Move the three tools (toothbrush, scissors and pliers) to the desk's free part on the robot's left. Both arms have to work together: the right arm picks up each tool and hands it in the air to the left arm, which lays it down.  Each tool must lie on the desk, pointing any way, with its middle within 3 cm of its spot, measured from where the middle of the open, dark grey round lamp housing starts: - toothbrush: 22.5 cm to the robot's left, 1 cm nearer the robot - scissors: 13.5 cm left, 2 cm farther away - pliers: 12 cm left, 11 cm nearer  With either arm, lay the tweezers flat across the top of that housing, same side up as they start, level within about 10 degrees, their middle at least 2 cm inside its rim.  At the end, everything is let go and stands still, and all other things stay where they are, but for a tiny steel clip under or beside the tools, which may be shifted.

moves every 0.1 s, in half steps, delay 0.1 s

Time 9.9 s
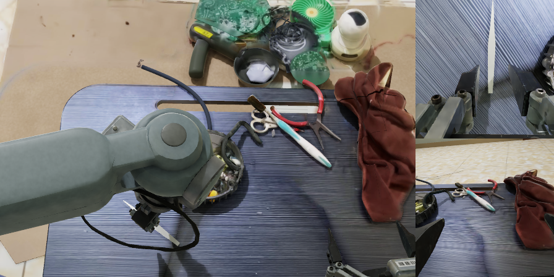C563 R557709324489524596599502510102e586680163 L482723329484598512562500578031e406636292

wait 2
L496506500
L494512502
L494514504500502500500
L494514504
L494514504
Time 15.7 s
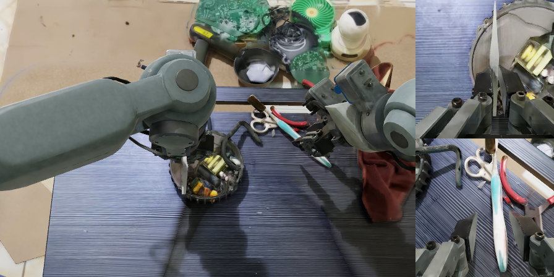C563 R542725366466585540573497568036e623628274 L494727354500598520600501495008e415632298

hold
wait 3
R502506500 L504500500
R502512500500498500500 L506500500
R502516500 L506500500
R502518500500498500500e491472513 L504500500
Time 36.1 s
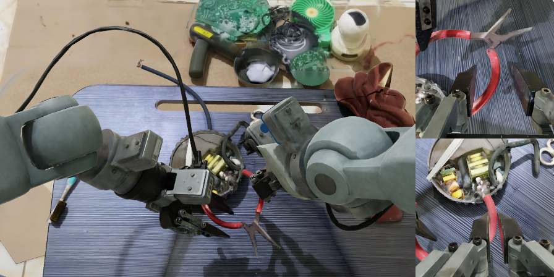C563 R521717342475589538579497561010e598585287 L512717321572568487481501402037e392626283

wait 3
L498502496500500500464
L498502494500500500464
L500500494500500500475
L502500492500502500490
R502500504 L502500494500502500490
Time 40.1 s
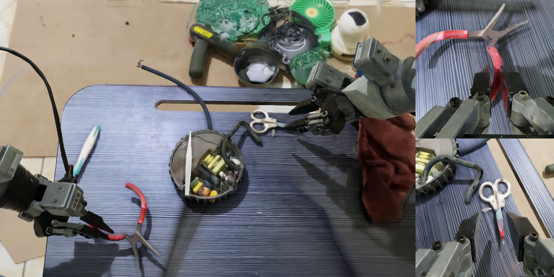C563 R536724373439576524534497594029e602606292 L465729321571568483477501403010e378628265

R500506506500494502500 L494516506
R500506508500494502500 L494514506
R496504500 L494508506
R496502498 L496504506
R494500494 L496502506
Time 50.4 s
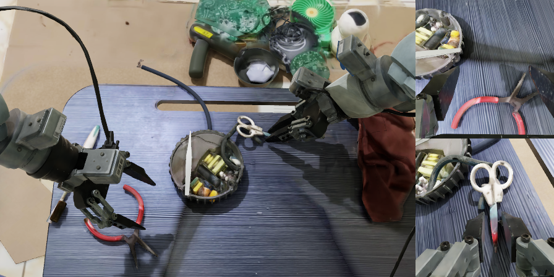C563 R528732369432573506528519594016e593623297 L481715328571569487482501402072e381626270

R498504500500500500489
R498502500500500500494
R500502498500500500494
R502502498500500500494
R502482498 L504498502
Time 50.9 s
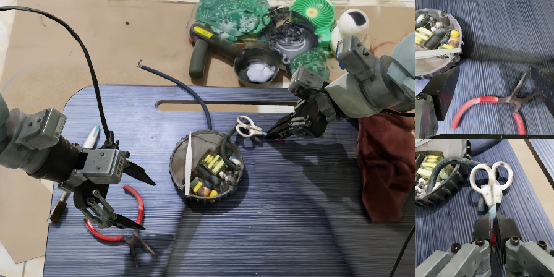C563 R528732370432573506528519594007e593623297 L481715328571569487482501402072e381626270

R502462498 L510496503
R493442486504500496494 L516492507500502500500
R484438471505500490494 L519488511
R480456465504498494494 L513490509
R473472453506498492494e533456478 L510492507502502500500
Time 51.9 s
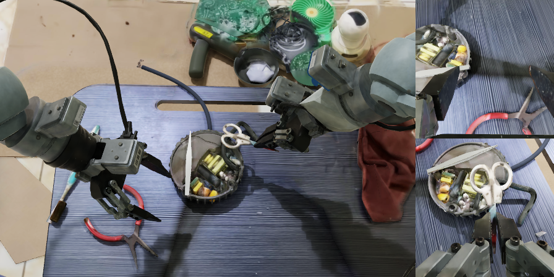C563 R522718358442580514531505595007e604602290 L487712330571569486480501402072e384626274

R471496441506496492494 L510492507
R473498441509500487494e515486485 L513490509500502500500
R471496441505498490494e511492489 L512490507
R469494444505496490494 L512492507
R469494442509498487494 L515492509500502500500
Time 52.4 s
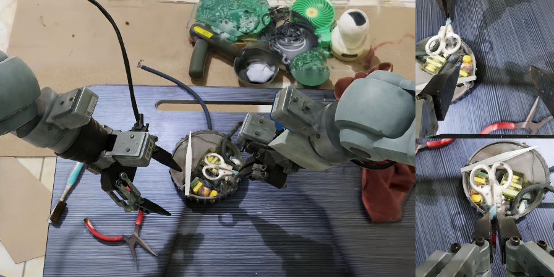C563 R514717344451585520530495595007e606597287 L491710332571569485478501402072e387625277

R469494446506498492494 L512492507
R473496449504496494494 L508492508
R478496459508498492494 L508494508
R482496467504498494494e474472507 L506494506
R491498482e474470505 L508510500
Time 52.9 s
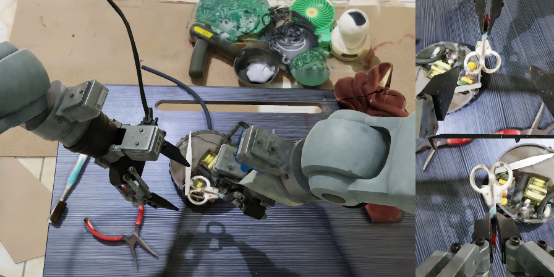C563 R508717333458587524529488595007e605594287 L495709333571569484477501403072e389626279

R504500502 L510524497
R504500502 L514528495
L510524497e506522504
Re484480501 L506518500e504520502
Re482476501 L504514500
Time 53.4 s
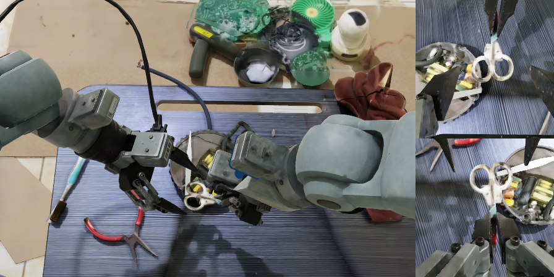C563 R508716332458588524529487595007e602591288 L497713333571569484477501403072e390628281

R504500502 L504514500
R504500502 L504514500
L504516498
L504514500
Re490488501 L502508500
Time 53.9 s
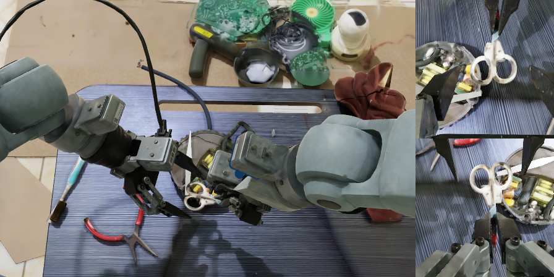C563 R508717332458588524529487595007e599588288 L499717332571569484477501403072e391630281

Re490488501
hold
hold
hold
hold
L498502500500502500460
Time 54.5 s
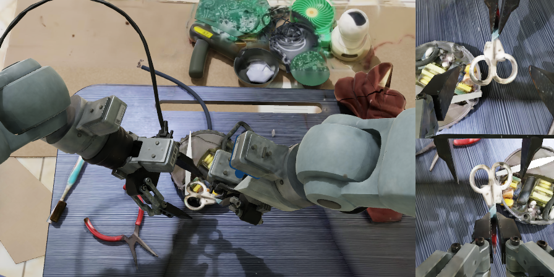C563 R508716332459588525529487595007e598587288 L499717332571569484477501403072e392631282

L498502500500502500460
L500502498500500500460
L500500496500500500460
L500500496500500500460
L500500498500500500460
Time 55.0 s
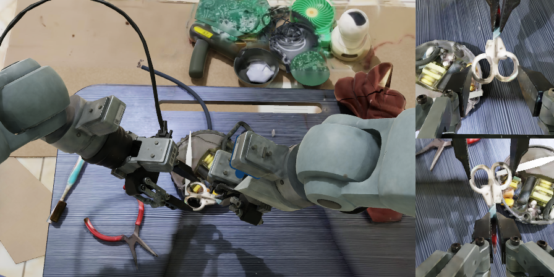C563 R508716332459588524529487595007e598587288 L499717333571569484477502403045e392631282

R500500500500500500525
R500500500500500500525 L500500498
R500500500500500500520 L500498498
R500500500500500500506 L502498498
R506484498 L482500505500496500490
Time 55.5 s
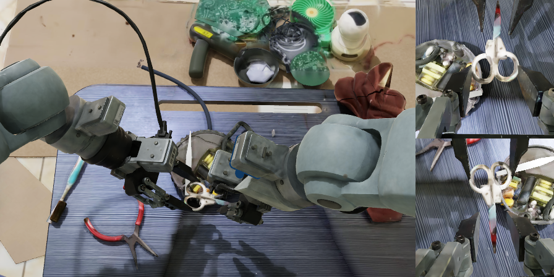C563 R508716332458588524529487595030e599586288 L499717333571569484477502403045e391631281

R510468495 L461502512500492500490
R524464491e517466473 L445504529500486500490
R535470486e522468469 L442506539500480500490
R539478488 L446508541500480500490
R541488488 L446508541498478500490
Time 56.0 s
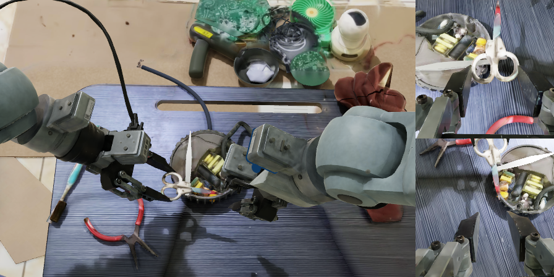C563 R513709331459588525529487595031e602581283 L488719338572569492488502401045e387630277

R547494485 L444506545500476500490
R545498486 L446506543500476500490e483512473
R536498490 L448508541500476500490e485514475
R532498490 L446508543500476500490
R528498493 L446508541500478500490
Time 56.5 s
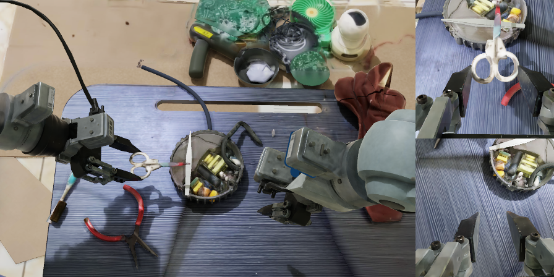C563 R524708329459588525529487595031e609579276 L475721349572569507508501400045e383632271

R514500493 L452514539500478500490
R504500496 L462520532500480500490
L465522524498484500490
L473516519498488500490
L485518513500492500490
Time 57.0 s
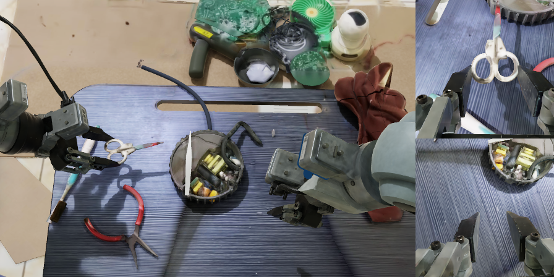C563 R526707328459588525529487595031e611579274 L465725357570569518524501403045e382633269

L494520506
L500518500
L500514502
L500514502
L500516502
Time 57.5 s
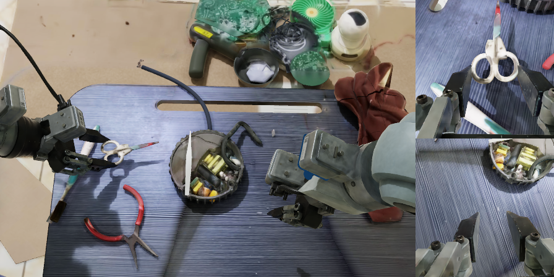C563 R526708328459588525529487595031e611579274 L463729358570569520526501404045e382635269

L500516502
L500512502
L500504500e502512498
Le500510496
hold
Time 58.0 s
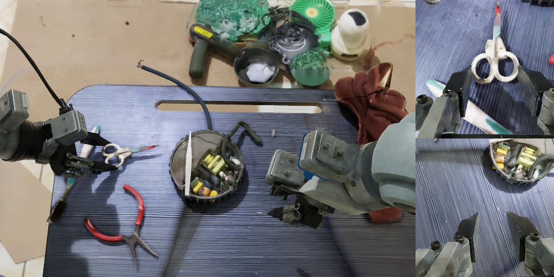C563 R526708328459588525529487595031e611579274 L463732358569569520527501404045e383637269

hold
hold
L502500500500502500514
L500500500500500500511
L500498502500500500509
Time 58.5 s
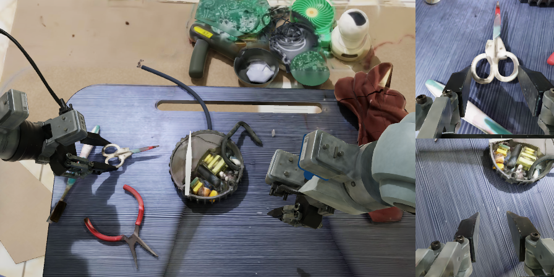C563 R526708328459588525529487595031e611579274 L463732358570569520526501403050e382637269

hold
L486456497
L472412494
L458388496
L455392490
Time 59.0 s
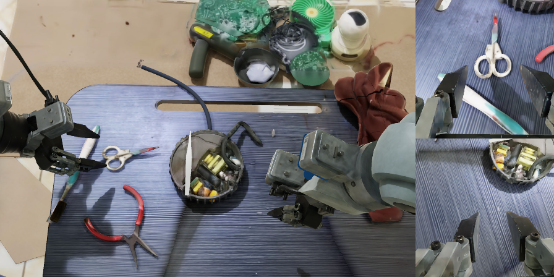C563 R526708328459588525529487595031e611579274 L459722357569570519526500404055e379633265

L472436494
L494478500e493502488
L508500496e500510498
L504500500
hold
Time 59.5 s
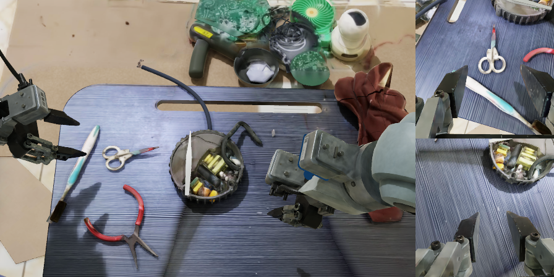C563 R526708328459588525529487595031e611579274 L454711356569569520526501404055e376630260

hold
hold
hold
hold
hold
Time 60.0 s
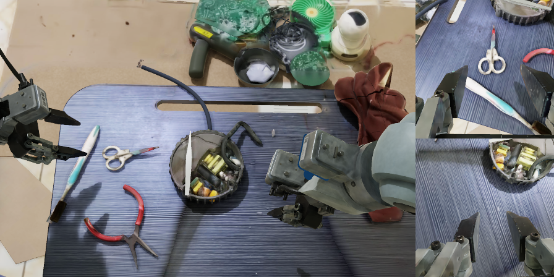C563 R526708328459588525529487595031e611579274 L454711356570569520526501403055e376630260

hold
hold
hold
hold
hold
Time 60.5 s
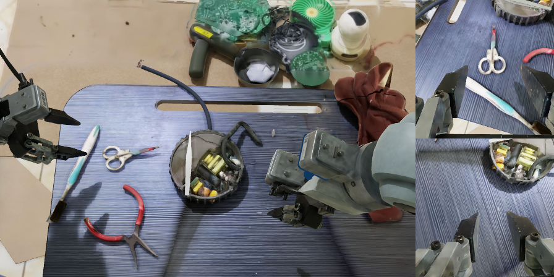C563 R526708328459588525529487595031e611579274 L454711356570569520526501403055e376630260

hold
hold
hold
hold
hold
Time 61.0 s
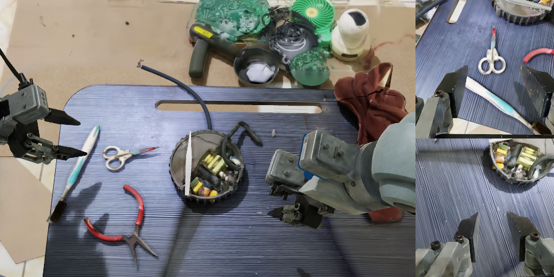C563 R526708328459588525529487595031e611579274 L454711356570569520526501403055e376630260

done
